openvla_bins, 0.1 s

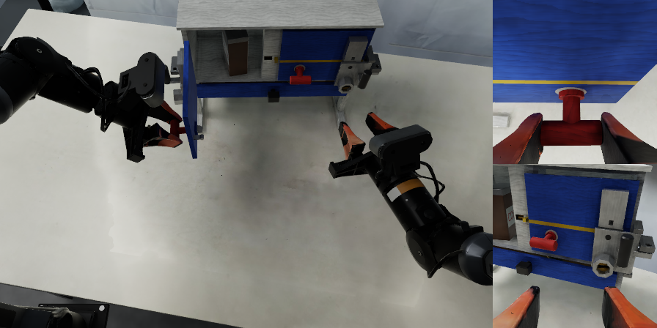R 189 -66 620, -31 -76 57, 95 -27 16, 48. L -127 -59 637, 65 30 70, 8 89 -45, 40. Camera 704, 1 -47 -88

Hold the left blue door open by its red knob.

129 128 128 128 128 128 123 128 128 128 128 128 128 90
